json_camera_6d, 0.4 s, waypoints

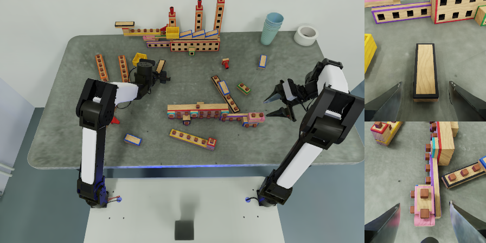R 329 -51 823, -69 35 64, -1 -88 47, 54. L -122 -242 1035, 20 -51 84, 97 19 -12, 53. Camera 823, -1 -48 -88
{"right": {"position": [0.329, -0.051, 0.823], "rotation": [-0.723, -0.318, -0.613, -0.010, -0.883, 0.470], "gripper": 0.054}, "left": {"position": [-0.122, -0.242, 1.035], "rotation": [0.101, -0.842, -0.530, 0.975, 0.191, -0.117], "gripper": 0.053}}

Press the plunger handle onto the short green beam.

{"right": {"position": [0.329, -0.050, 0.823], "rotation": [-0.723, -0.319, -0.613, -0.010, -0.882, 0.470], "gripper": 0.054}, "left": {"position": [-0.111, -0.258, 1.066], "rotation": [0.094, -0.842, -0.531, 0.974, 0.189, -0.126], "gripper": 0.051}}
